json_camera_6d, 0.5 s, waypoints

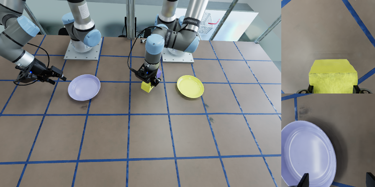R -471 -68 729, 37 46 81, -93 21 31, 87. L 45 -59 771, -6 51 86, -80 -54 26, 52. Camera 708, 6 -50 -86
{"right": {"position": [-0.471, -0.068, 0.729], "rotation": [0.028, 0.865, -0.502, -0.928, 0.209, 0.308], "gripper": 0.087}, "left": {"position": [0.045, -0.059, 0.771], "rotation": [-0.591, 0.676, -0.440, -0.804, -0.535, 0.258], "gripper": 0.052}}

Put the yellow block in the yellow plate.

{"right": {"position": [-0.471, -0.068, 0.729], "rotation": [0.028, 0.865, -0.502, -0.928, 0.209, 0.308], "gripper": 0.088}, "left": {"position": [0.255, -0.054, 0.774], "rotation": [-0.126, 0.853, -0.507, -0.990, -0.139, 0.013], "gripper": 0.012}}
